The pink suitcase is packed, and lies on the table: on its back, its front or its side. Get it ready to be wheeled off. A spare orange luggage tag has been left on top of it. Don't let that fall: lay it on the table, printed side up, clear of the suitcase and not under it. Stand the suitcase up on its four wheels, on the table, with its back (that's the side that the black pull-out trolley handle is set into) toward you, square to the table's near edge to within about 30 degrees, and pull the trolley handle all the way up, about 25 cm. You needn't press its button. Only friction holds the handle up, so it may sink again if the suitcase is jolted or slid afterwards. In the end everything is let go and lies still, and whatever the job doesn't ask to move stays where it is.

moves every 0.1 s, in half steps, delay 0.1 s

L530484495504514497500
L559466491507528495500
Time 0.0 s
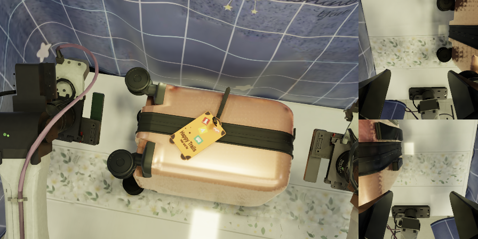C570 R579691292511587548598498482087 L447689317510586550598500480087

L581452487511540492495
L590446482511546490495
L568466479503536493500
L569474477501536494500
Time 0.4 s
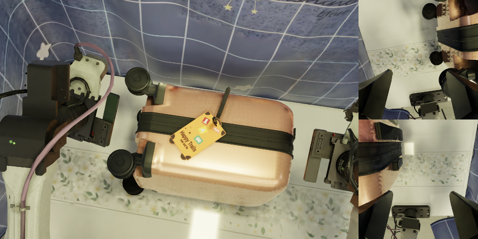C570 R579691292511587548598498482087 L459680317522581555593500463082

L575476476501538494500
L571476477501536494500
L577476476503536493495
L581480477501536494495
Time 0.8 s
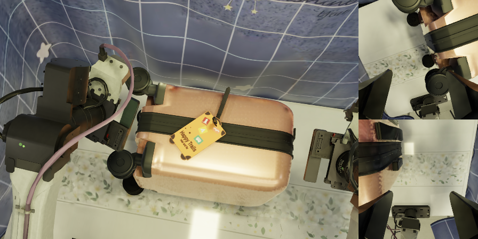C570 R579691292511587548598498482087 L469676315532578553586499449081

L586480479501536494500
L590484482501534494500
L590490482501532496500
L592492482503530495500
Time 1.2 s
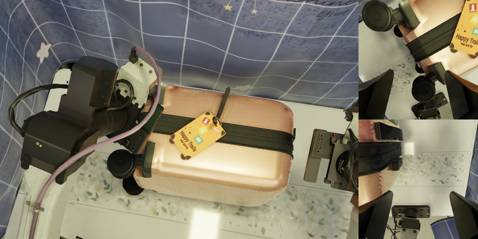C570 R579691292511587548598498482087 L483674313543576548576499434078

L593494486503526493494
L592492494505522493494
L589488502509518491500
L568488508509510493500
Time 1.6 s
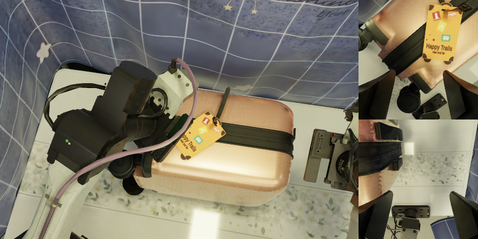C570 R579691292511587548598498482087 L497675310551576541564498423073

L556488510509508493500
L550484510509506493500
L550484510509506493500
L546488509509506495500
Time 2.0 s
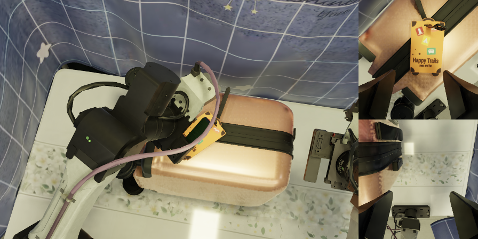C570 R579691292511587548598498482087 L505675310554574539560498420073

L538490510507504495500
L532488509507502495500
L530488510507502495500
L530488508507502495500
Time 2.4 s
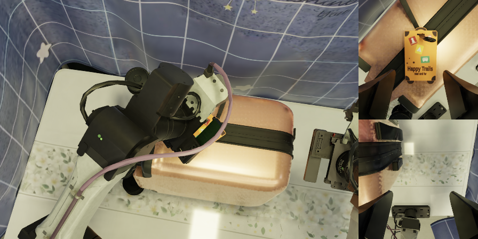C570 R579691292511587548598498482087 L509675310556574538557499418073

L531488507507502495500
L530488510507502495500
L524488510505500495500
L518490509505500495500
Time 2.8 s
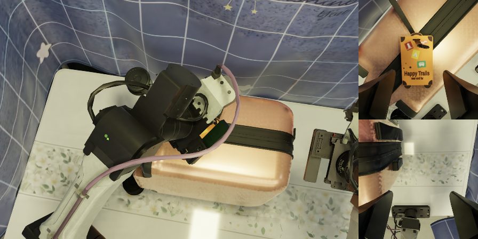C570 R579691292511587548598498482087 L512675310557573537556499417073

L513490508505500495500
L511492504505500495500
L511492504
L509492505
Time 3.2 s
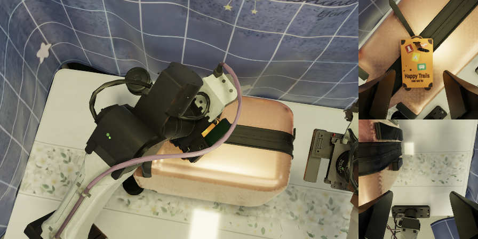C570 R579691292511587548598498482087 L512675311557573538556499417073

L506492501
L504494501
L502496500
hold
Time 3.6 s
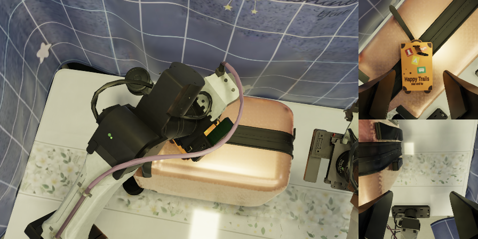C570 R579691292511587548598498482087 L514674311559571539556500417073

hold
L497498496
L497496496
L497496496
L498496498
L498496498
L498496498
L509512507500498500484
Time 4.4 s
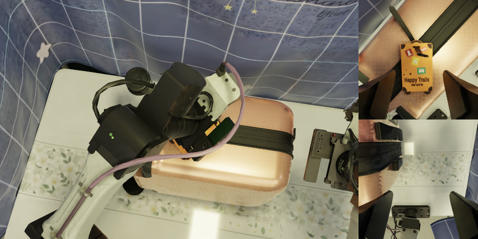C570 R579691292511587548598498482087 L514674311558571539556500417073

L518524513500498500484
L525534518500498500490
L523522519
L523516521504498497486
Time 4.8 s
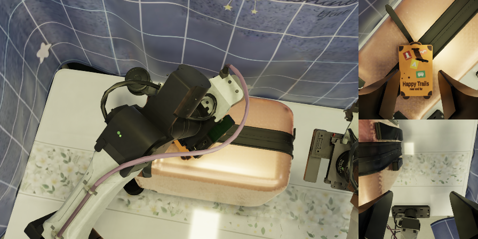C570 R579691292511587548598498482087 L516679312557573538556499417057

L521510519504498497486
L521518517502498498492
L519516515
L517518516
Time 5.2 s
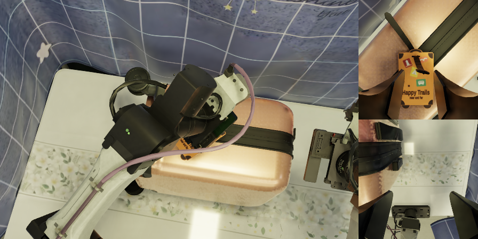C570 R579691292511587548598498482087 L518681314557572539557499418044

L516512514
L516514514
L516514512
L512512510500498500460
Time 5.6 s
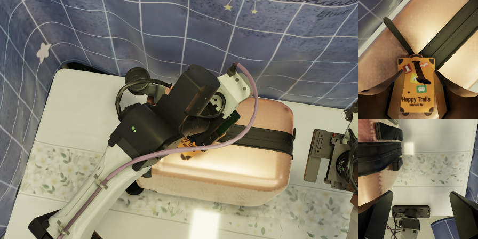C570 R579691292511587548598498482087 L520682315558571540557499418044

L509510509500498500460
L507508507500498502474
L505510505500500502486
L505510505498500502486
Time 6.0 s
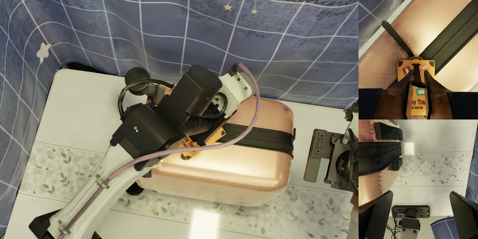C570 R579691292511587548598498482087 L520682316558571541558500418015

L505510505498500500486
L505508505
L503508504
L503510504
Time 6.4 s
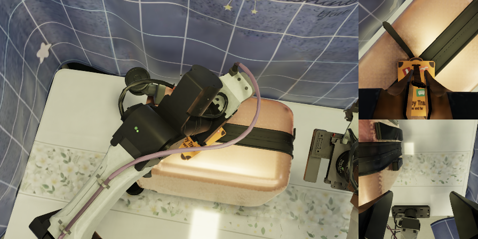C570 R579691292511587548598498482087 L521682316558571541558500418015

L503508504
L503508504
L500508502
L500508502
L500508502
L500508502
L500508502
L500508502
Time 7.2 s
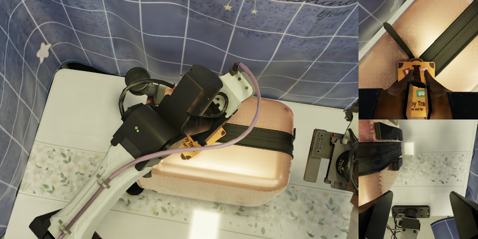C570 R579691292511587548598498482087 L521682316558570541558500418015

L500508500
L500508498
L498508498
L495508497
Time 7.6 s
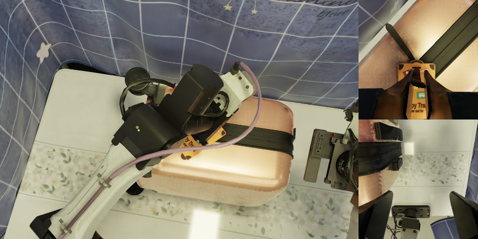C570 R579691292511587548598498482087 L521682317558570541558500418015

L495508497
L497508494
L497508494
L495508497
L485478496502496498490
L477450495507492491490
L469422493512488486490
L471420494514488484490
L467396499521486479490
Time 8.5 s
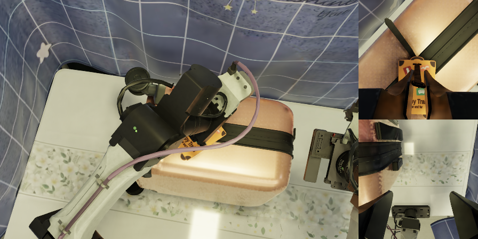C570 R579691292511587548598498482087 L520680316558570542560499420015

L459384498525482476490
L449364498530480471490
L455382497527484476490
L440388491525482476490
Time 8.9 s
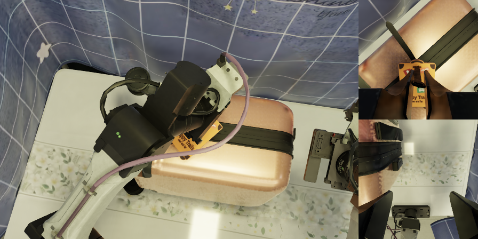C570 R579691292511587548598498482087 L516671317559564549565499424015

L425386485525478478490
L410380483527474476490
L424388481527480478490
L415400475525480480490
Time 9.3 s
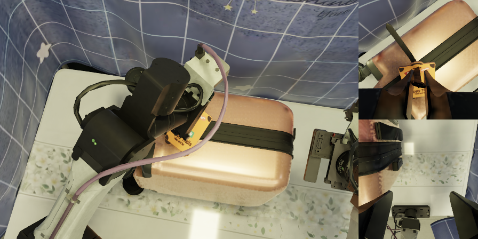C570 R579691292511587548598498482087 L508663317557559557572498430015

L407414474524478484490
L393422474522474486490
L413432477520480487490
L415442475517480489490
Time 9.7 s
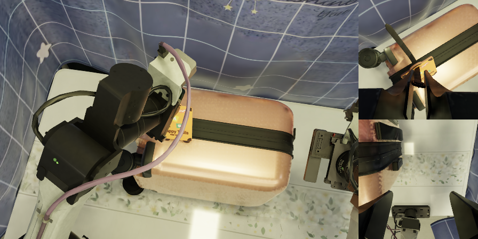C570 R579691292511587548598498482087 L495657316552555565578499438014

L413452477515480492490
L401458475513478494490
L421456474515484494490
L424452465517488493490
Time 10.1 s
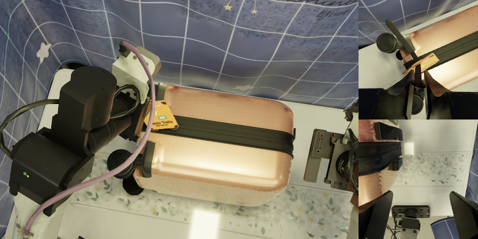C570 R579691292511587548598498482087 L482657316542556571586499450014

L423454463517490493490
L410458465516486496490
L434458466517494495490
R504502499502490502500 L440462463518496497490
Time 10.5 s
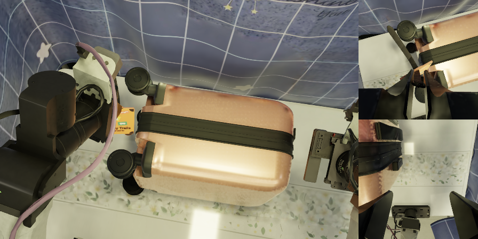C570 R579691292511587548598498482087 L469656315534557575592497461014

R510502500504480501500 L437468461516498500490
R514504500505472503500 L421472462514492500490
R507502503505474503500 L446470464516500502490
R501506508507468505493 L454480465514502502490
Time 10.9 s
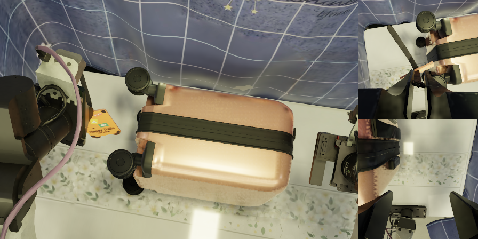C570 R582691291508587549599498488087 L455657313526559577596496472014

R500510512507464507493 L454490465513504504490
R504514514507462507495 L438496465511498504490
R500512514507468507500 L459486468515504506490
R498514516509466507500 L469492470513508508490
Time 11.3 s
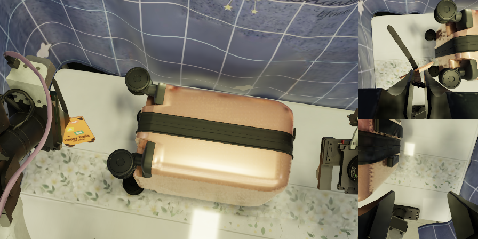C570 R584693292499586551600500502080 L443662311520563575598494479014

R499516518511464506500 L467504471511508508490
R501518522513462508500 L455514471510504511490
R499514522511470506500 L470502474512504510490
R498514527513468508492 L475502480512508512490
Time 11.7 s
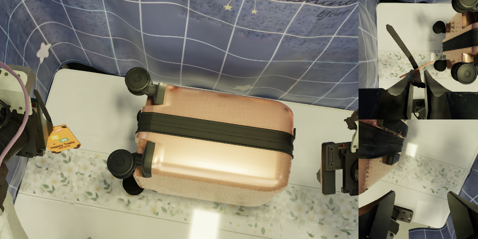C570 R585695292490585553599502515080 L435670309517568572598492484014

R498516527515466508492 L473508482510508513490
R500520526518464509495 L458522480506504513490
R497516523513470508500 L472508486510506513490
R494516525516470510495 L472508490512506514490
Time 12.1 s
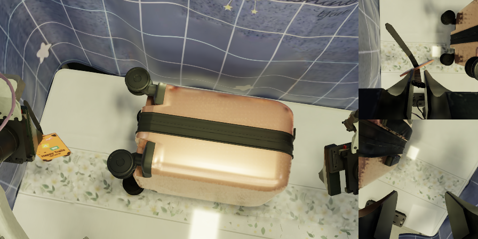C570 R585698294481582554596504528072 L428678307515573566599491488014

R492516528518468509500 L466510491513506516490
R494522527520466511500 L454522493509502517490
R494516525518472509500 L464502502515506518490
R492516528520472511500 L466508503513506520490
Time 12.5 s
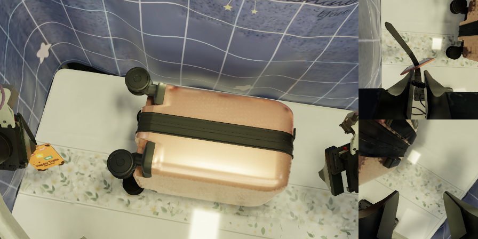C570 R585702297472579555592505540068 L422687304514578561599489491014

R490516528522470511500 L464520504511506521490
R488522530522468513500 L458538500505502521490
R490518526520474511500 L462516502510502523490
R488516526522474513492 L466516503510504525490
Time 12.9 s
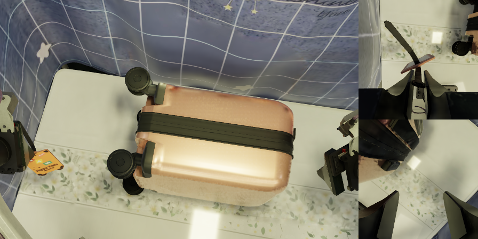C570 R585705300463574556586505551068 L418698303515582555599488492014

R486514526524472514492 L470524503510504525490
R484518529527470516495 L471546496504504524490
R484514525521476515500 L474524500508504523490
R482514525523476515495 L472522504510504525490
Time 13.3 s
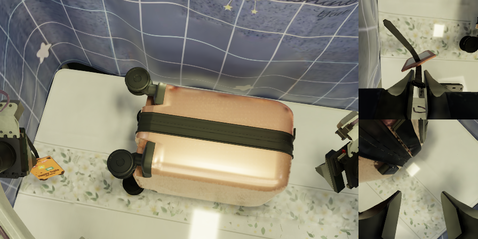C570 R584709302453568557579504561060 L416709301514586549599488492014

R478512528526474514495 L475528508510504527490
R476518528529474518500 L481544505506504523490
R475536532530472524495 L479550511506504523490
R473548537533472527495 L479550521506506523490
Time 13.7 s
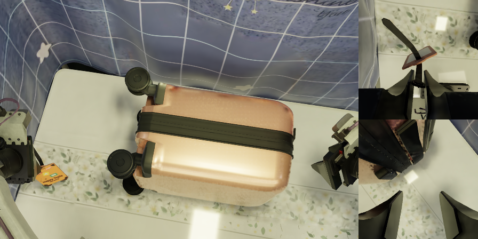C570 R582713305444560557572501570054 L415721299513589543599489494014

R477542534528476526500 L482534525510506523490
R475548532529480528493 L481526537512504522490
R472550531531482530494 L481526545511504521490
R468558527530482534500 L483530549511502519490
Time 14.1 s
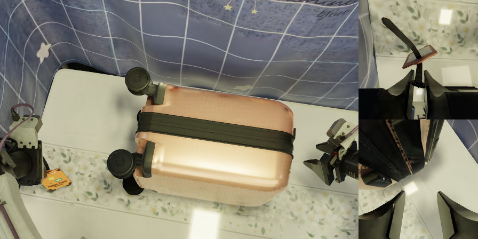C570 R579723309432549555563501577045 L415731300510591539599493491014

R477536522522488527500 L486532565511500517490
R484508517519494519500 L487530583512498514490
R487486510516498512500 L488520583514498512490
R487482508512500512500 L489522585514498512490
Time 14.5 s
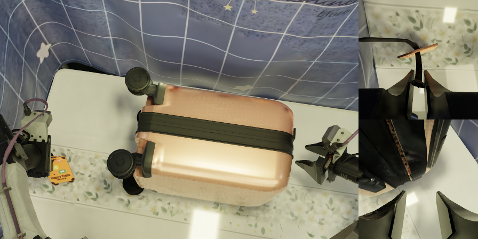C570 R578730311426541554559500581045 L416740308510593537599494489014

R486484504508500513500 L489524587514496512490
R486486502506500513500 L490518576514498512490
R488488500504500512500 L489522573512498510490
R490492498500502510500 L488520567512498512490
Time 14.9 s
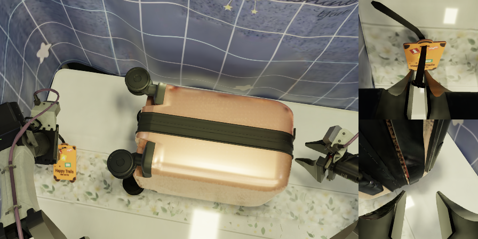C570 R577728313425536555559497581045 L417747316509593535599494490014

R491498495497502509500 L489522562512498512490
R493500493495500505500 L488506552514498510490
R497498494 L487502549514498510490
R499498496 L489498544512498510490
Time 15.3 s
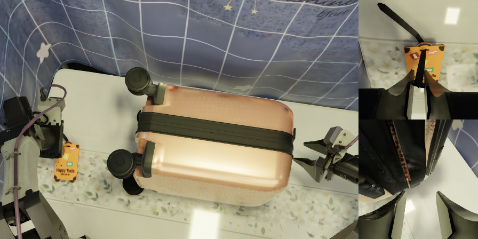C570 R576728312424534556559499581045 L417753320508594534599495491014

L491502544512500510490
L490498542511500508490
L490494542511500508490
R505500503 L490492540511500508490
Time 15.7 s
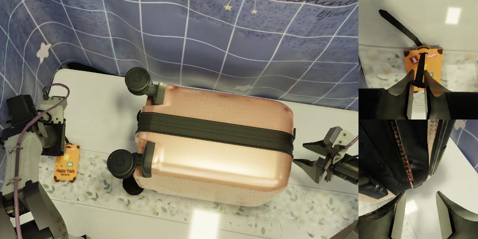C570 R575728312424534555559501581045 L417757322507594532599495491014

R505500503 L490490542514502510490
R505500503 L490494542511502508490
L488490540511500508490
L487486536511500508490
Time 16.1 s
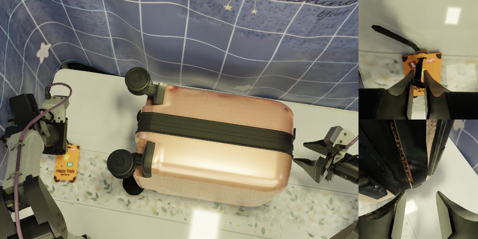C570 R576727312424534555559500581045 L417760323508595531599495491014

L487478536514500510490
L488476538516502510490
L489476536516502510490
L489476536515502508490
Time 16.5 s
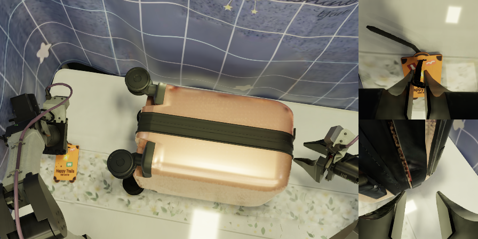C570 R576727312424534555559500581045 L417760324507595531600496491014

L491476532513502508490
L490478528511500506490
L493482519509500505490
L495486509
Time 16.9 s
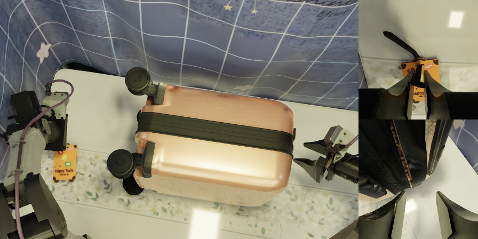C570 R576728312424535555559500581045 L416758327505593536600499490014

L498492502
L498492500
L498492500
L500492500
L500492500
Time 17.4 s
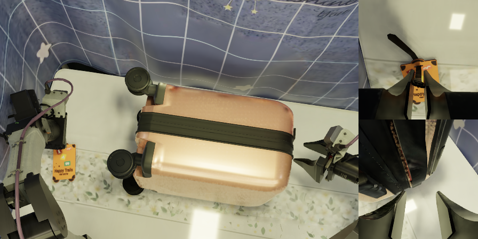C570 R576728312424535555559500581045 L416758328504593536600499490014

L500494498
L500496498
hold
hold
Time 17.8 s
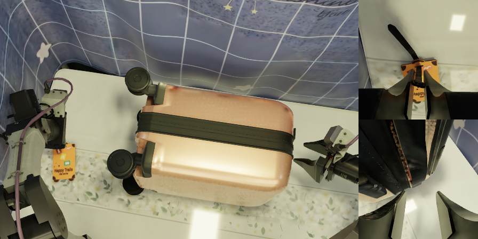C570 R576728312424535555559500581045 L416757328504593537600500490014

hold
hold
L500502498498500500535
L500500498498500500535
L500500498498500500528
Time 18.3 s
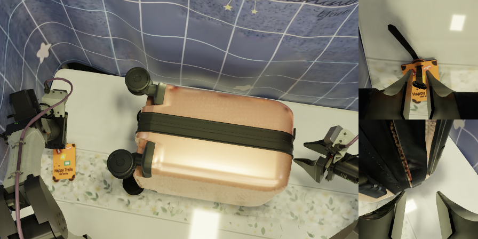C570 R576728312424535555559500581045 L416757328504593537600500490046

L502502498
L501502496
L501502496
L503502495
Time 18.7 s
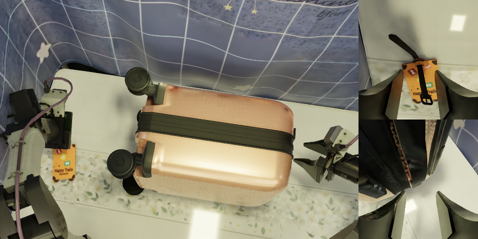C570 R576728312424535555559500581045 L415757328503593537600500490047

L498460490512508500509
L496418486525516502509
L503390481535526505510
L516390475535536505505
L536418468529544504506
